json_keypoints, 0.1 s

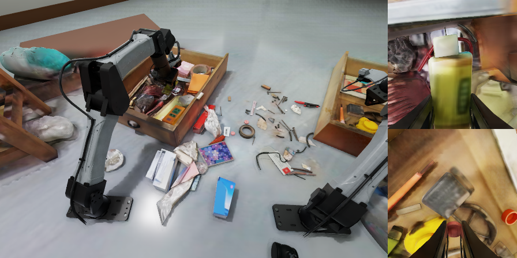R 413 -661 93, 22 -18 -96, 40 -88 25, 16. L 517 161 92, 27 -4 -96, -36 -93 -6, 39. Camera -86 -7 557, 60 7 -80, 6 -100 -4
{"right": {"points": [387.0, -639.2, 208.6, 405.8, -644.7, 88.9, 420.0, -676.6, 98.0]}, "left": {"points": [484.2, 166.2, 207.2, 506.5, 133.4, 90.2, 527.9, 188.3, 93.7]}}

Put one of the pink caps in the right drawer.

{"right": {"points": [391.4, -678.3, 220.4, 428.2, -708.3, 109.7, 436.4, -724.2, 118.5]}, "left": {"points": [492.9, 162.0, 168.6, 508.2, 127.2, 51.2, 530.8, 179.5, 52.5]}}
